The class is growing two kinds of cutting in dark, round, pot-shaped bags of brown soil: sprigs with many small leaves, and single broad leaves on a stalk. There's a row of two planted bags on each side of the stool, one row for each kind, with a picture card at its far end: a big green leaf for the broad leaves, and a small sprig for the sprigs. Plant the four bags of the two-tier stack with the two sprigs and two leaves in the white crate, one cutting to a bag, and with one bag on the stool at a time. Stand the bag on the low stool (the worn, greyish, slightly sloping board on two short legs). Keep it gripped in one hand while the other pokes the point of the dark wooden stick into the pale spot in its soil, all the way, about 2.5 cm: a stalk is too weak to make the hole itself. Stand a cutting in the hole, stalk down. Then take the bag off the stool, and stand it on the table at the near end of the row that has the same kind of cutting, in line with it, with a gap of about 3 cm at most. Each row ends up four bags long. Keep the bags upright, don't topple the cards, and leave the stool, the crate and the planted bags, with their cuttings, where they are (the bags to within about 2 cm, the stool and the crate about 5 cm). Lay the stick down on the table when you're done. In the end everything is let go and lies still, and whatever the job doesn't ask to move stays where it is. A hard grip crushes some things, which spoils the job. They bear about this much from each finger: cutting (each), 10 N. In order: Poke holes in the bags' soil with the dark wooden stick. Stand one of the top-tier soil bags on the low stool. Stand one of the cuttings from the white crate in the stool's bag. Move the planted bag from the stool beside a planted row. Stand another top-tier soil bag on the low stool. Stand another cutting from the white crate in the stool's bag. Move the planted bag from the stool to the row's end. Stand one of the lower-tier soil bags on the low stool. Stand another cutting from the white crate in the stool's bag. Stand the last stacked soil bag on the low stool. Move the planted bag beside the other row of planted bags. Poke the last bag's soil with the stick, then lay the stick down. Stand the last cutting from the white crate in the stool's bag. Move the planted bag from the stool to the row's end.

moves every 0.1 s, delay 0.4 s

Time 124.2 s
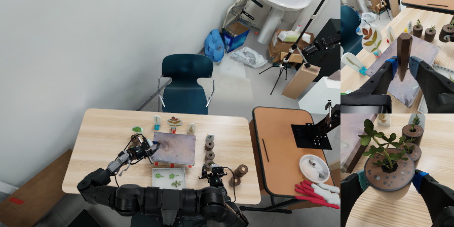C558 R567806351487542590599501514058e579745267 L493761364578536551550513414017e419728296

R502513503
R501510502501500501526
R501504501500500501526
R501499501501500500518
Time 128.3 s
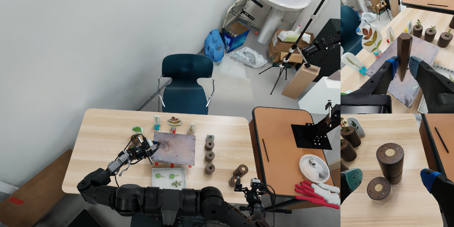C558 R616791328506542591600501493088e590726258 L493761364578536551550513414017e419728296

R499512519
R499518527
R499521529
R498515522
R499511518
R499513517501500500500
R498509512501500501460
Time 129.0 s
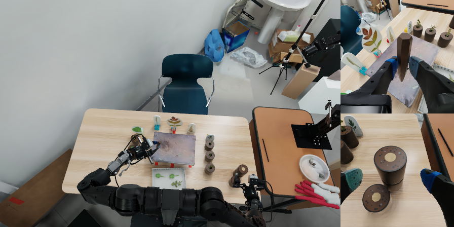C558 R616796336506541591600499494088e588732263 L493761364578536551550513414017e419728296

R500503505501501501460
R501501500500501500469
R500501499499500500488
R499501499499500500488
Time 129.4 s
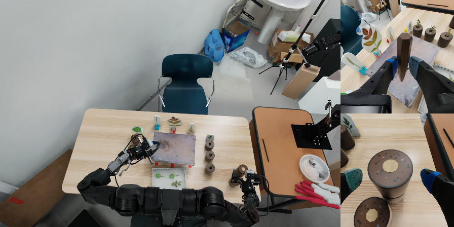C558 R615801343505540591600499494082e586739270 L493761364578536551550513414017e419728296

R499501500500500500488
R499492498
R498482497
R486476500501496500490
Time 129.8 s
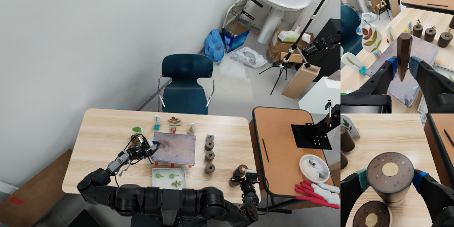C558 R615801344506540592600500494057e586740271 L493761364578536551550513414017e419728296

R475473507503493500490
R471478508503493501490
R470481508503493500490
R468483508502492500490
